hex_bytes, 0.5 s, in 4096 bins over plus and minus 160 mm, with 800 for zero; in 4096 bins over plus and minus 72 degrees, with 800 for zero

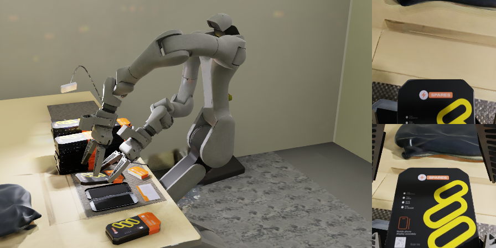R -327 796 1587, -68 58 -44, -55 0 84, 99. L -377 750 1554, -32 93 -19, -53 -1 85, 115. Base. Camera 887, 0 34 94, 100 0 0

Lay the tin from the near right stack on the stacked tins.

7BD7E97F78037F18044567F98038048037FF801097800800800
